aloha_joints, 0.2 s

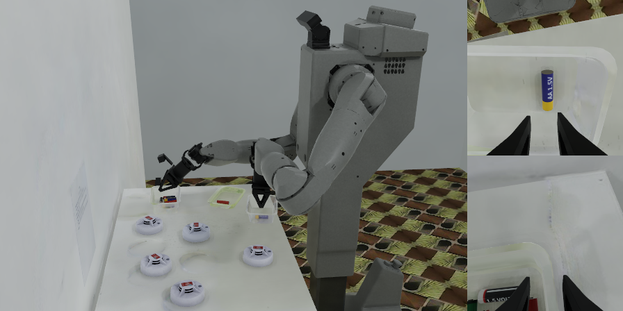R joints -13 -22 25 96 -58 -40 -45, 667 -177 48, 74 -3 -67, -13 -99 -9, 29. L joints 52 44 -90 -129 -39 -14 86, 295 49 64, -1 0 -100, 16 99 0, 24. Torso joints -170. Base. Camera 574 1752 884, -10 -93 -34, -99 10 0
[0.901, 0.776, -1.565, -2.243, -0.679, -0.247, 1.507, 0.26, -0.229, -0.378, 0.434, 1.677, -1.019, -0.691, -0.789, 0.32, -0.170, 0.000, 0.000, 0.000]

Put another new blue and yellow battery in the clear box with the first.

[0.950, 0.777, -1.559, -2.275, -0.629, -0.226, 1.526, 0.27, -0.229, -0.378, 0.434, 1.677, -1.019, -0.691, -0.789, 0.34, -0.170, 0.000, 0.000, 0.000]
